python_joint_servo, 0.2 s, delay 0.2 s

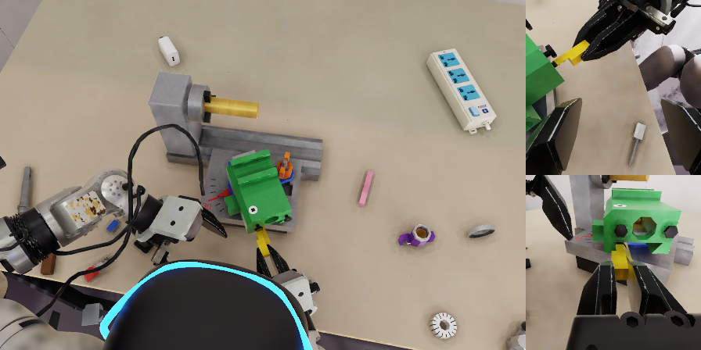R joints 11 -17 35 -26 3 4 3, 234 14 78, 79 61 -8, 61 -79 -1, 12. L joints -40 73 -42 -16 -42 10 -63, 205 90 94, -10 -78 -61, -99 12 2, 70. Camera 46 -38 710, 44 13 -89, 28 -96 0
right.servo_j([0.199, -0.299, 0.603, -0.452, 0.044, 0.071, 0.045])
right.gripper.move(0.012)
left.servo_j([-0.693, 1.282, -0.728, -0.285, -0.726, 0.180, -1.093])
left.gripper.move(0.070)

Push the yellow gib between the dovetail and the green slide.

right.servo_j([0.137, -0.262, 0.601, -0.411, 0.049, 0.103, 0.046])
right.gripper.move(0.009)
